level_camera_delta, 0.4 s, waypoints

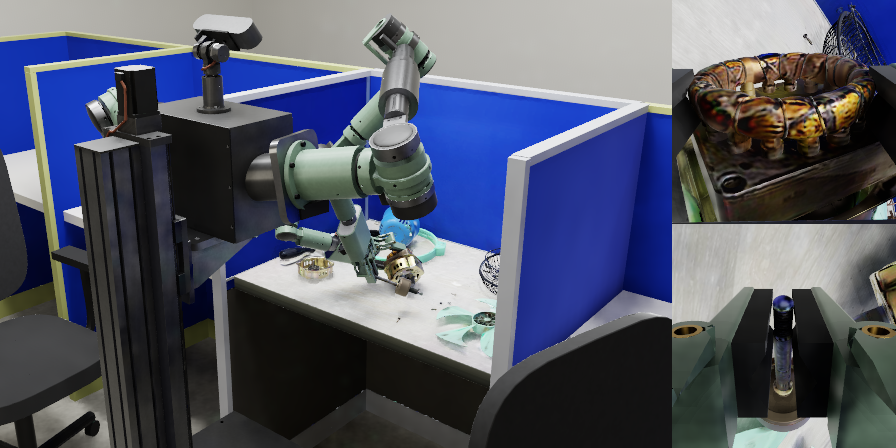R 88 768 1740, 30 87 38, 24 -46 86, 8. L 160 791 1903, 85 35 38, 48 -81 -33, 65. Camera 871, 0 34 94, 100 0 0

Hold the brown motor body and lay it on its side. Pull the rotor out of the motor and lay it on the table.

R460559501479455482493 L487519492455485498489
